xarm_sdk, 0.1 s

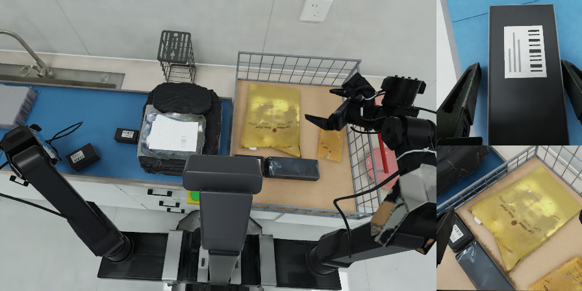R 357 -255 350, 58 64 -50, 74 -67 -1, 106. L 270 695 87, 23 77 -59, 96 -28 0, 68. Camera -41 2 936, 41 3 -91, 6 -100 0
right.set_servo_cartesian([357.0, -254.8, 350.0, -179.4, -59.8, 47.3])
right.set_gripper_position(850)
left.set_servo_cartesian([270.4, 695.0, 87.2, 179.9, -53.7, 73.9])
left.set_gripper_position(545)

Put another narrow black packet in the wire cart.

right.set_servo_cartesian([357.0, -254.8, 350.0, -179.6, -59.9, 47.5])
left.set_servo_cartesian([271.6, 697.1, 89.0, 179.3, -53.7, 74.4])
left.set_gripper_position(207)
